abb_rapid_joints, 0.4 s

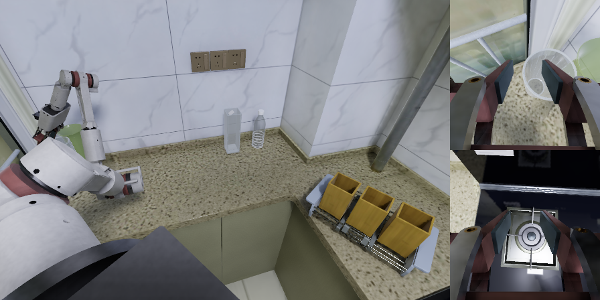R joints 142 -72 -87 -97 0 118 16, 656 -505 236, 48 -28 -83, -50 -87 0, 40. L joints -111 -54 37 -102 37 117 -37, 154 967 271, -35 53 -77, 84 54 0, 39. Torso joints 601. Base. Head 41 37. Camera 94 36 728, 60 52 -60, 66 -76 0
T_ROB_R: MoveAbsJ [142.5,-71.6,-87.3,-96.7,-0.3,117.9,16.2], vmax, fine, tool0;
T_ROB_R: g_MoveTo 40.3;
T_ROB_L: MoveAbsJ [-111.4,-53.9,36.7,-101.9,36.7,117.2,-37.5], vmax, fine, tool0;
T_ROB_L: g_MoveTo 39.3;
Set_torso [600.9];
Set_base [0.0,0.0,0.0];
Set_head [40.7,37.2];

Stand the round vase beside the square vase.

T_ROB_R: g_MoveTo 41.0;
T_ROB_L: MoveAbsJ [-110.1,-55.2,35.1,-101.1,36.1,114.7,-38.3], vmax, fine, tool0;
T_ROB_L: g_MoveTo 40.4;
Set_head [40.6,37.1];
